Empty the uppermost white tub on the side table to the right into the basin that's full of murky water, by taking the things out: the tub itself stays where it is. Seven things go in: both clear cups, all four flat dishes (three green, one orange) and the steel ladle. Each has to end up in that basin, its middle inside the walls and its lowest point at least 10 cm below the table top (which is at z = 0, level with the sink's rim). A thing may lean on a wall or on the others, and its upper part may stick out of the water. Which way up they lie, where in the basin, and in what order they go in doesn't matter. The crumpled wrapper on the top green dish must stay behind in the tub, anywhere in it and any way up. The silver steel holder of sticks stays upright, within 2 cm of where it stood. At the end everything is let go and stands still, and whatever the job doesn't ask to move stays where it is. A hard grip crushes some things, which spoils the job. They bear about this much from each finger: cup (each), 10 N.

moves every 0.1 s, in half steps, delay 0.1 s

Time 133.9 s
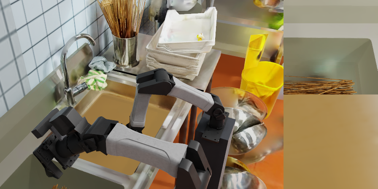C538 R463794540439561551491430571002 L437696419430565530540500592072

R475532487502498507498
R482520491
R487514495
R492504497
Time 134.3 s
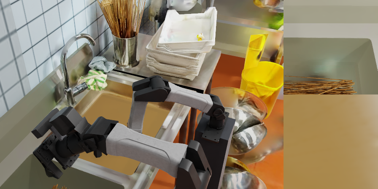C538 R460800538437559551491430571002 L437696419430565530540500592072

R496500499
hold
hold
R497498501501500503528
R497498501501500503528
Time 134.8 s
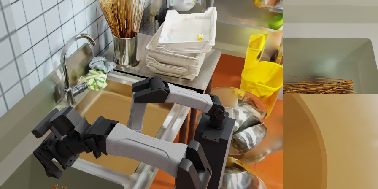C538 R459801538437559551491430571004 L437696419430565530540500592072

R500500500501500503523
hold
R503504499
R504506499
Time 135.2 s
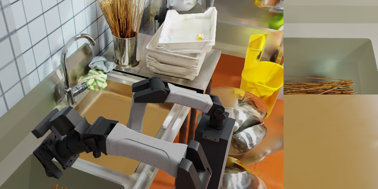C538 R458800538436557551493429570030 L437696419430565530540500592072

R506506500
R512488490499498496500
R519472477
R527436473496500494500
